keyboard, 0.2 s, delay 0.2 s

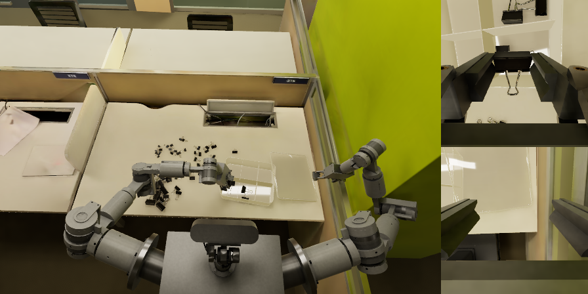R 506 1165 562, -2 97 24, 100 4 -7, 74. L 55 1319 615, 27 95 16, -24 23 -94, 39. Camera 1437, 1 84 54, 100 -1 0

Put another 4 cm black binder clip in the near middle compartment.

L> d7 s1 q1 x11
